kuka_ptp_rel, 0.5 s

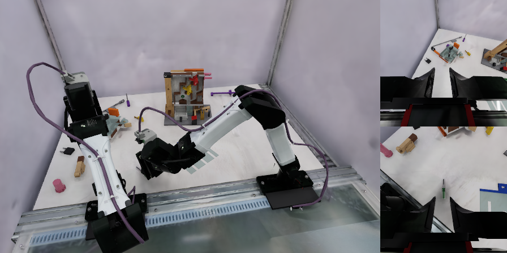R joints 89 118 74 2 41 32, 113 194 69, 68 54 -50, 61 -79 -2, 38. L joints 18 23 43 -34 0 0, 204 369 272, 92 30 -25, 31 -95 0, 39. Camera -472 137 727, 76 -14 -63, -17 -98 0

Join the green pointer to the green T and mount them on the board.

R: PTP_REL {A1 -0.02, A2 0.04, A3 0.07, A4 -0.06, A5 -0.04, A6 -0.01}
R: GRIP(38.8)
L: PTP_REL {A1 0.00, A2 -0.13, A3 0.00, A4 0.00, A5 0.00, A6 0.00}
L: GRIP(39.1)
